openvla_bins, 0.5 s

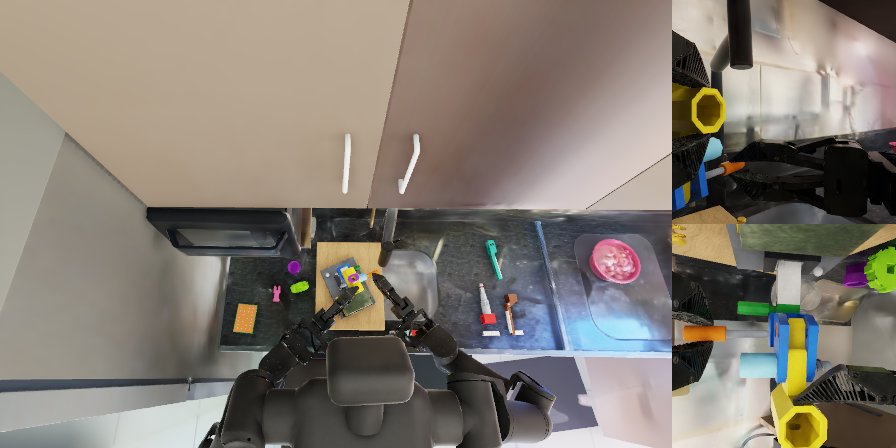R 134 177 1240, -62 -74 28, 0 -35 -94, 15. L 63 205 1146, 71 -65 27, -1 37 93, 40. Camera 1347, 1 -38 -92

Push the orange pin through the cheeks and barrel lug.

125 131 130 128 124 122 0 128 128 127 130 129 130 0
